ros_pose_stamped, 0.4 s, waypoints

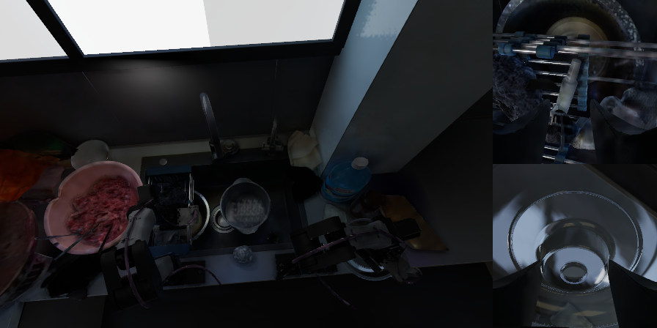R 28 -449 35, -20 -28 -94, -51 85 -14, 65. L 203 239 3, 21 -37 -90, -97 1 -23, 41. Camera -99 -26 977, 47 -2 -88, -8 -100 -2
right_pose: {position: {x: 0.0284, y: -0.4491, z: 0.0354}, orientation: {x: 0.254, y: -0.951, z: 0.111, w: 0.134}}
right_gripper: {position: 0.0650}
left_pose: {position: {x: 0.2034, y: 0.2394, z: 0.0029}, orientation: {x: 0.670, y: -0.709, z: 0.214, w: 0.051}}
left_gripper: {position: 0.0408}

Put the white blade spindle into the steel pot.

right_pose: {position: {x: 0.0284, y: -0.4492, z: 0.0356}, orientation: {x: 0.255, y: -0.951, z: 0.111, w: 0.134}}
right_gripper: {position: 0.0403}
left_pose: {position: {x: 0.2129, y: 0.2292, z: -0.0593}, orientation: {x: 0.654, y: -0.731, z: 0.172, w: 0.094}}
left_gripper: {position: 0.0304}
